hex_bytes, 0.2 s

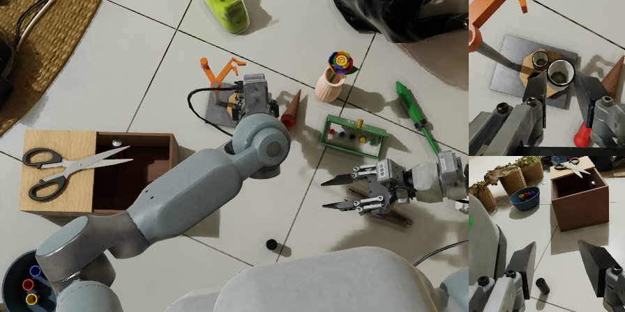R 176 1184 127, -93 35 -9, 0 23 97, 42. L 40 1299 342, -2 88 48, 100 -3 9, 23. Camera 1435, 0 99 17, 100 0 0

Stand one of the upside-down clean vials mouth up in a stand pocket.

5FF7569958246966D296C7AC8158D488F7E3864FFF
